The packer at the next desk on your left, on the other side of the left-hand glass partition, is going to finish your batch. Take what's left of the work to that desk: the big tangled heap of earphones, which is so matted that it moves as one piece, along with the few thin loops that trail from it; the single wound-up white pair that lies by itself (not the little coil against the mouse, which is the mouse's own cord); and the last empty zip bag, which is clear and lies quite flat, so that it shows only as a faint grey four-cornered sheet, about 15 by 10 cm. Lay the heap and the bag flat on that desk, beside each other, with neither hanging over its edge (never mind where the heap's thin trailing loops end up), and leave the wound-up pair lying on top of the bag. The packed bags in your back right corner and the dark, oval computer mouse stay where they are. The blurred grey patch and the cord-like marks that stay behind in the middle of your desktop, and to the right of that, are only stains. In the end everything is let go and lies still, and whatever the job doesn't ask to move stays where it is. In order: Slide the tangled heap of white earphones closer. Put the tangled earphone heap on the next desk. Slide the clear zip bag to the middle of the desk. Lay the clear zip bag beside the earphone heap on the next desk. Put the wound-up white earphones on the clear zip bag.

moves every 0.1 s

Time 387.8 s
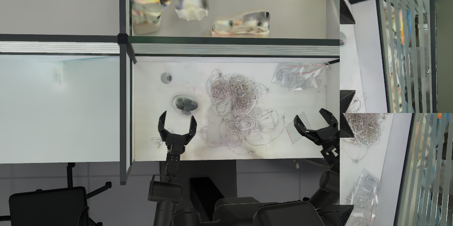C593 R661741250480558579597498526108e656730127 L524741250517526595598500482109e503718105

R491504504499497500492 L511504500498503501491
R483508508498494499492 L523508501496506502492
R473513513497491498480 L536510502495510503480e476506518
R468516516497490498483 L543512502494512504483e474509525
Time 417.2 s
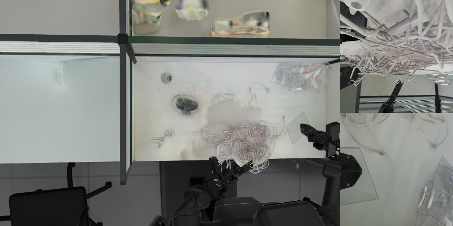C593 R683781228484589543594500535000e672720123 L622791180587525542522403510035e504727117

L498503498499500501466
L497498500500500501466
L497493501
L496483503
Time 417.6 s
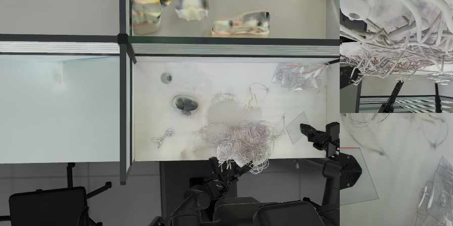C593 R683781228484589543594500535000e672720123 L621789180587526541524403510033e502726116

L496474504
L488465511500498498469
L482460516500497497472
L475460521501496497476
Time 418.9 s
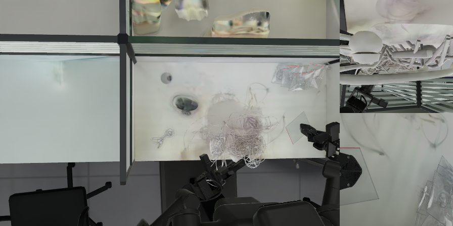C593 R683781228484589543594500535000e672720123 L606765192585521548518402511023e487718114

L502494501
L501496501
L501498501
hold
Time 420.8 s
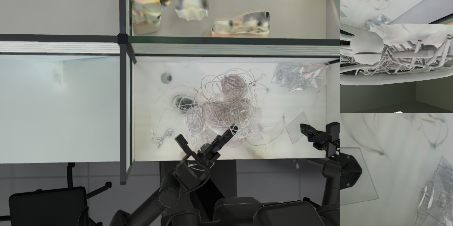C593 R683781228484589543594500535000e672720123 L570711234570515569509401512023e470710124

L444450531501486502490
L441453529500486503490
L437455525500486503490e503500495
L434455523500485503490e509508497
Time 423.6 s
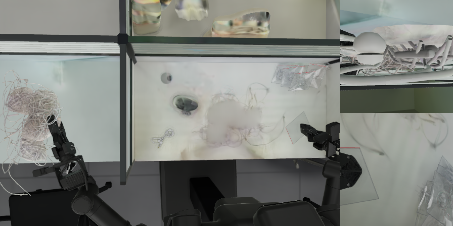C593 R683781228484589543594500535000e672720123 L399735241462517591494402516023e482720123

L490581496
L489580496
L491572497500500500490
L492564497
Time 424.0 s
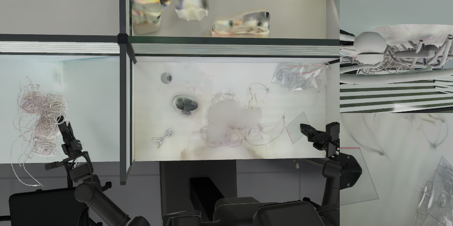C593 R683781228484589543594500535000e672720123 L395764239462516591494401515023e478721131

L496550500
L497541500
L499527501
L498519501
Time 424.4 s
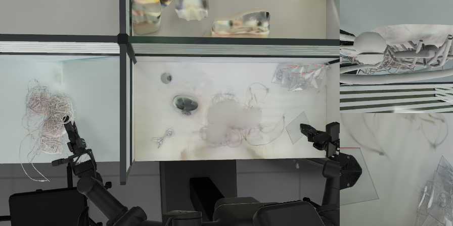C593 R683781228484589543594500535000e672720123 L395780239462517591494401516023e475721140

L498508501
L498501501
L499498501
L499498501
L499498501
L498499500
L498499500
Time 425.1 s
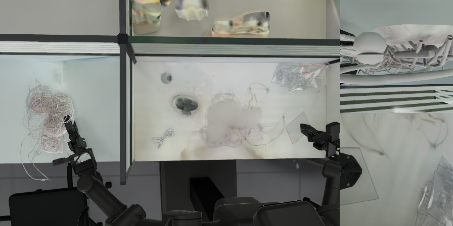C593 R683781228484589543594500535000e672720123 L394781239462517591494402516023e474721142

hold
hold
hold
L500497501500500500514
L499494502500500500511
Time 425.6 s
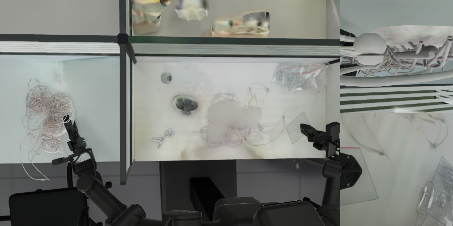C593 R683781228484589543594500535000e672720123 L394780240463517591494402516028e474721142

L497496502500499492518
L495501500500497484511
L494502500500495481515
L493503501500495480510
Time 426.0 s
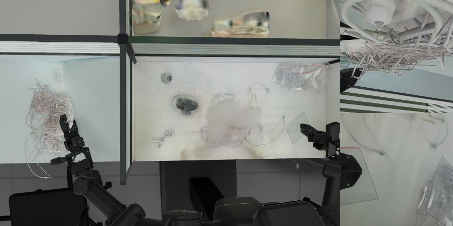C593 R683781228484589543594500535000e672720123 L393781240463527589471406517045e474721143

L495504501501494479512
L494505501501493479508
L499505500501494484508
L504504499500496488505
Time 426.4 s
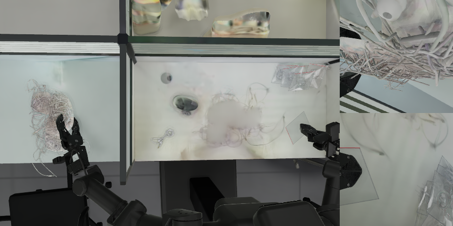C593 R683781228484589543594500535000e672720123 L392783241465536586447416514056e476723145

L511503498500498494500
L515500497
L519502495
L520502494
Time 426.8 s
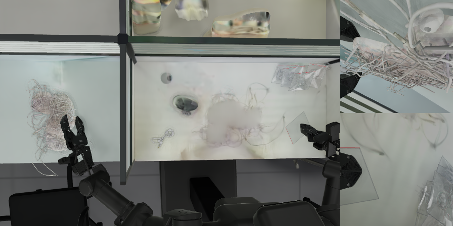C593 R683781228484589543594500535000e672720123 L398783240465537586444418512058e482727140

R501501500 L519501495
R502503500 L518501495
R503507499 L514495494495501502500
R504510499 L511489492491503504500
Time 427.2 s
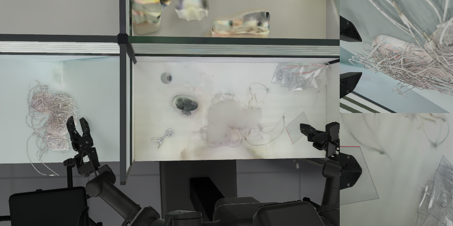C593 R684783228484589543593500535000e672720123 L404781238465540585446418517058e488728135

R505511499 L508476493489507509509
R504511499 L507473492487509511509
R504510499 L503470494486512514512
R503510499 L499467498486514516508
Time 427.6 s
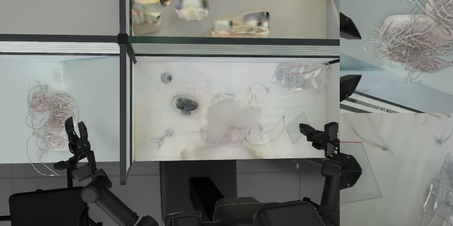C593 R686787228484589543594500535000e671721123 L406769237470549582465414538068e486724127

R503509499 L497467499485515517510
R502508499 L497468499485515517507
R502506499 L497469498485515517510
R501505499 L497469498485515517507
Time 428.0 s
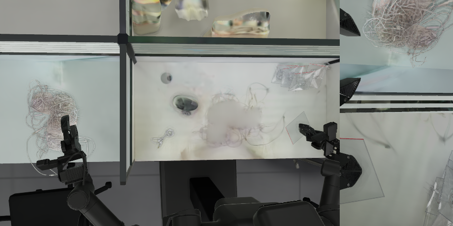C593 R687789227484589543594500535000e670721123 L405756237474558577496419559078e475714124

R501504500 L496469498485516517510
R501503500 L496469498486516517507
L497482498491508510505
L498496497497502503500
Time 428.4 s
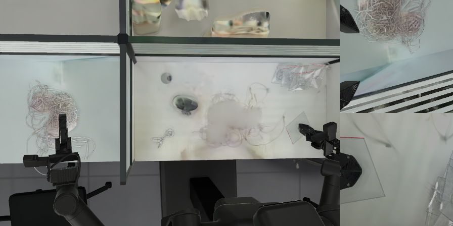C593 R687790227484589543594500535000e670721123 L404745238475563573521430568086e467705123

L500504497
L499504497
L499504497
L499504497
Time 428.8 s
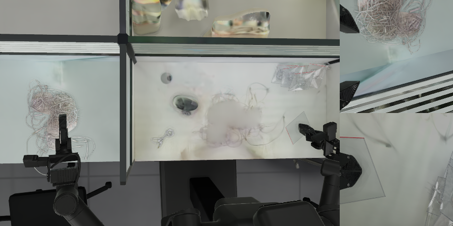C593 R687790227484589543594500535000e670721123 L404746237475564573521430568086e467705123

L500503498
L500502499
hold
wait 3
R500502500
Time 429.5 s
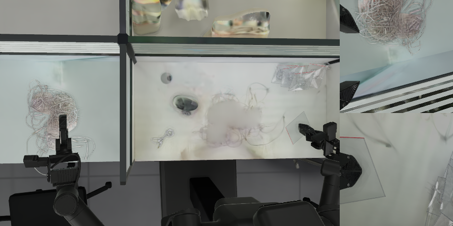C593 R687790227484589543594500535000e670721123 L404746237475564573521430569086e467705123

R500506500
R499508499
R499508499
R496507498
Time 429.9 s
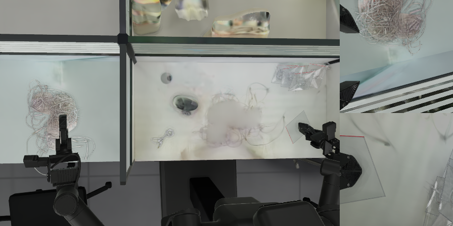C593 R687791229484588544593499536000e670722123 L404746237475564573521430569086e467705123

R493506497
R483504499498500500500
R472503501498498501500
R462503504498496502500
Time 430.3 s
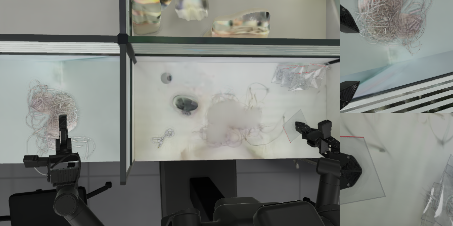C593 R681791230485589543593498537000e669723125 L404746237475564573521430569086e467705123

R460503506499497501500
R462502506499497501500
R461503506499496502500
R462503507499496501500
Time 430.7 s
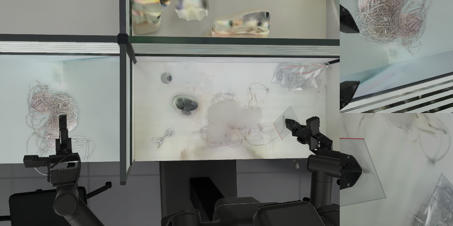C593 R668791234483589542591498541000e667725128 L404746237475564573521430569086e467705123

R464503506499496501500
R463503506499496502500
R462503506499497501500
R463502506498497501500
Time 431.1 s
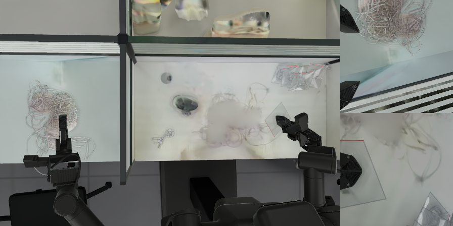C593 R655791238481589542590498545000e665728133 L404746237475564573521430569086e467705123

R461502506498496502500
R461502507499496501500
R464503506499496501500
R463504506499496501500
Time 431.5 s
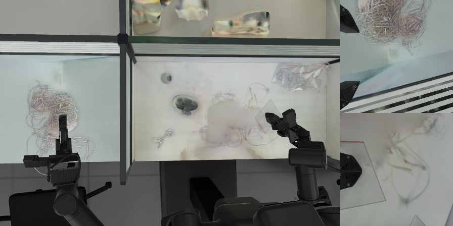C593 R642791242479589540587499549000e663731140 L404746237475564573521430569086e467705123

R464503507499497500500
R464503505499497501500
R463502505499496501500
R464503506499496500500
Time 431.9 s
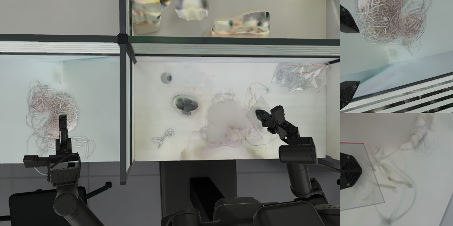C593 R628791246477589540585498553000e659734147 L404746237475564573521430569086e467705123

R465503506499497501500
R467504506498497501500
R470504505498497500500
R473504503499497500500
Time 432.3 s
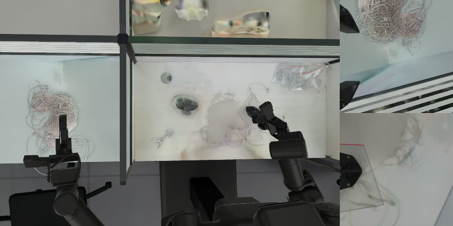C593 R616791250475589539583499556000e654736154 L404746237475564573521430569086e467705123

R478503501
R486504499
R489504499498499500500
R490504499
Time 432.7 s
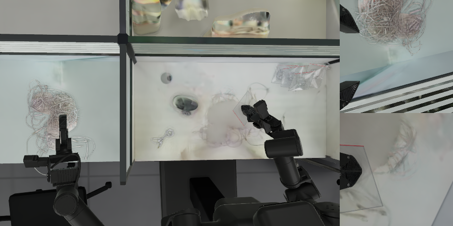C593 R611791252474589538582499557000e651736157 L404746237475564573521430569086e467705123

R490504498
R491504498499499500500
R492504498
R493504498
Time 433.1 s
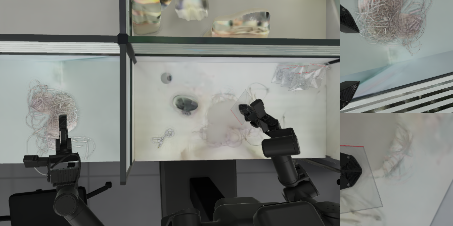C593 R608791253474589538581499558000e649737159 L404746237475564573521430569086e467705123

R493503497498499500500
R494503497
R496503497
R497503496
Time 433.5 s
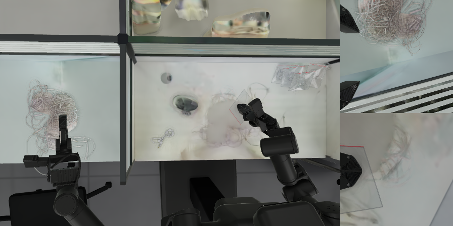C593 R606791253474589538581499559000e649737160 L404746237475564573521430569086e466704122

R499503496
R499504496
R500500500500500500500
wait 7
R501494500 L501486500498504503500
R501487500 L503472501496508507500
R504474501 L504452503495512511508
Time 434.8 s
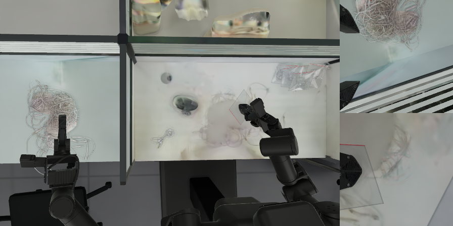C593 R608788253475589537581498559000e648737160 L405740237476566572530435570087e464700123

R503467499 L505445503494515513508
R519468492502502502514 L505435504493518516512
R534470489505504504511 L507430504492519517508
R548475486506506504519e511498459 L515431507491520518511
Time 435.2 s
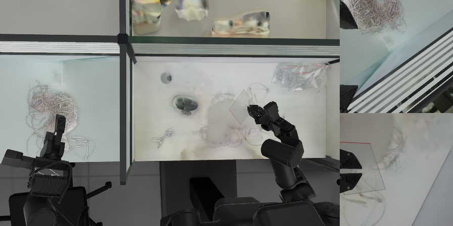C593 R617775250473586542583498556011e647737154 L408715238480569570560452564098e456687126

R550479484505506504512e507497455 L524436509491521519508
R551481483505506503518 L540448514493522517508
R551480484506506503513 L551457518496523515505
R552479484506507503519 L560471520498524512500
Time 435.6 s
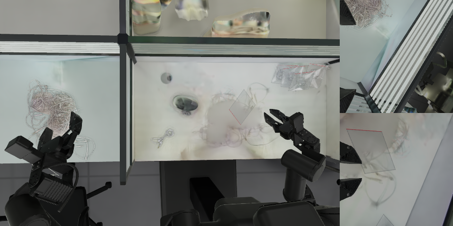C593 R635767244471581551586499551030e649735138 L425696244486571569586473544107e450677133

R553479484505507503514 L564480521499523509500
R553479485505507503519e507489470 L568489521499521507500
R553479485506507503513e507489472 L569494522499519507500
R551480486505506501516 L569498521499519507500
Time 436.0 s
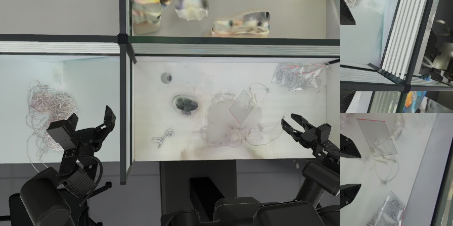C593 R653758239471575559590500544050e650731127 L452692252499571571597483518107e448672139

R546483487504506501511 L570500521499519507500
R535486490504504502511 L570501520500519507500
R528489492503504501507e507493488 L571502518499519506500
R520493494502503501506e513491489 L570506515499519507500
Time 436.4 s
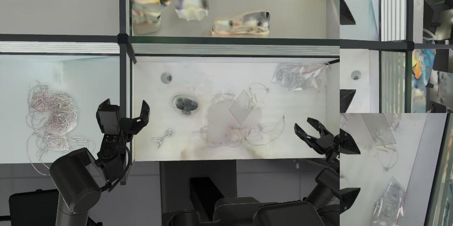C593 R665753235472571564592501539062e650729122 L480692259510572569599493493107e447667149

R516494495 L570509514499519507500
R510496497 L570515510498517506500
R504499499 L570518507498515505500
L568523503498512503500
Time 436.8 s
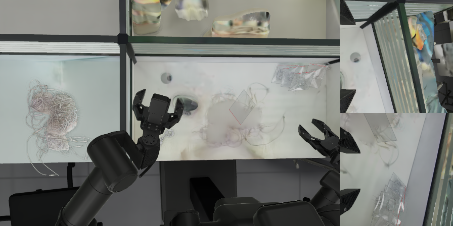C593 R669752234473571565592500539064e652728121 L508697263520573565596499471107e447659163

Re511493493 L567526500497509502500
Re513492492 L566531496497508502500
R503499498 L566534494497508501500
L564537491497508501500
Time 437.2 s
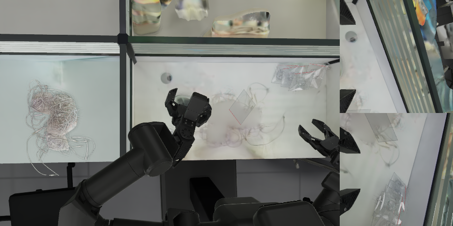C593 R669752234473571565592500539064e655726119 L534708263525575561592500462107e451654178

L563538489497507502500
Re510493494 L562538488496507502500
Re511492493 L562538488496508501500
R501501498 L562538490497508501500
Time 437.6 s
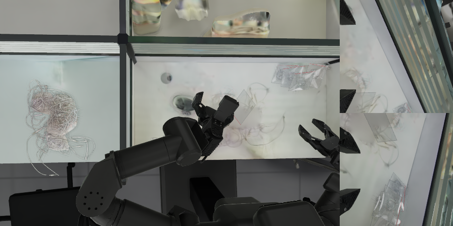C593 R669752234473571565592500539064e657725118 L559722260529577556588500453107e463653199

L561538490497507501500
L561539490497507501500
L560540491497507501500
Re510493495 L556545492497508502500
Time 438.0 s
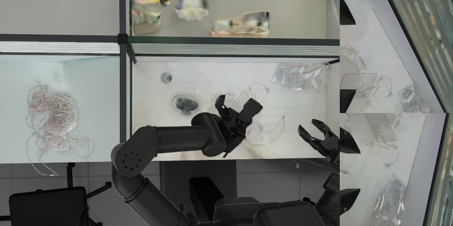C593 R668752234472571565592500539064e657725118 L583737256533579551583500445107e482658217

Re510493495 L553548493497508502500
R502500499 L547554495497504501500
L543557497
L535564498
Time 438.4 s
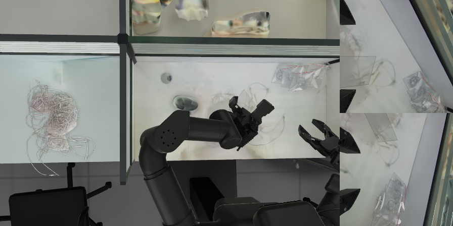C593 R669752234473571565592500539064e659723117 L602758255535581548580500441107e501670226

L530566499
Re508494496 L521562500
Re508493495 L518556500
R502501498 L513545501e518537491
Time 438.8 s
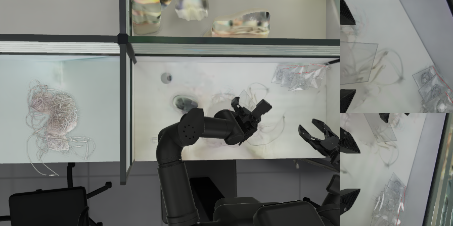C593 R669752234473571565592500539064e661722116 L611781256535581547580500440107e515684226

L511536500e513534490
L509525499
L508517498
L504508500
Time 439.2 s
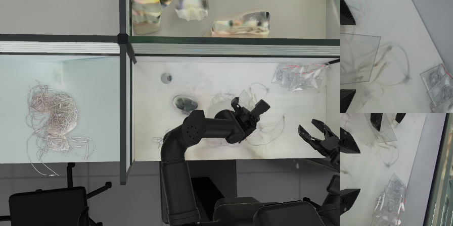C593 R668752234473571565592500539064e661722116 L614790256535581547581500441107e519693223

Re506495497 L501503499e499506497
Re505496497 Le497504498
hold
hold
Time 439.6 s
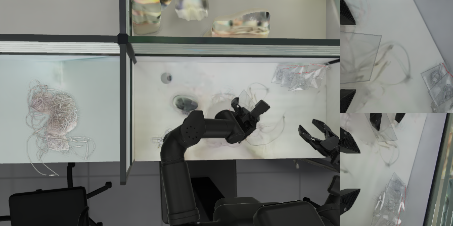C593 R669752234473571565592500539064e663721115 L614790256535581547580500441107e518694223

hold
hold
hold
hold
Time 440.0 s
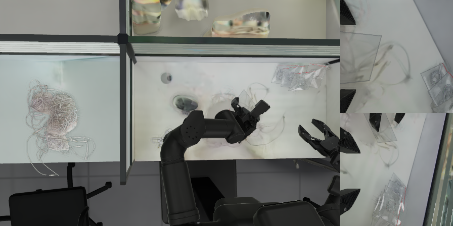C593 R668752234473571565592500539064e663721115 L614790256535581547580500441107e518695223

L500503500
L500506499
L500505499
L500506498e497511494
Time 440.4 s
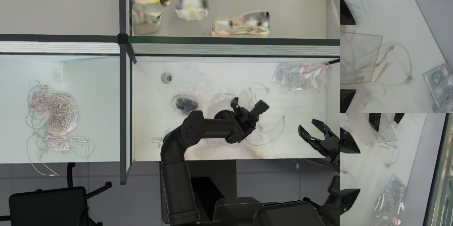C593 R668752234473571565592500539064e663721115 L614792256535581547580500441107e518696222

L500507499501501500500e496514493
L499507498
L501506498
L501506499
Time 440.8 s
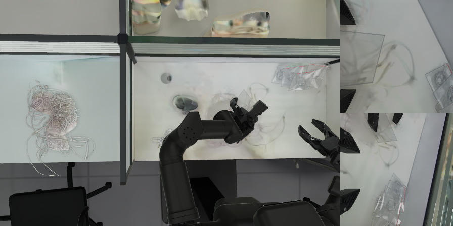C593 R668752234473571565592500539064e663721115 L614794256535581547580500440107e518699220

L501505499
L500504499e497510494
L501504499e497511493
L500505499
